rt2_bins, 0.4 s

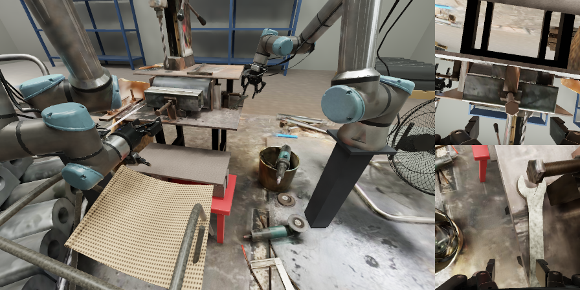R 432 -183 45, -4 25 -97, 43 88 21, 54. L 40 258 78, 98 -21 0, 21 97 -14, 87. Camera -557 5 368, 83 -1 -56, -1 -100 0

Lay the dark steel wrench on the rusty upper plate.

0 128 128 128 128 128 128 100 128 128 128 128 128 128 0
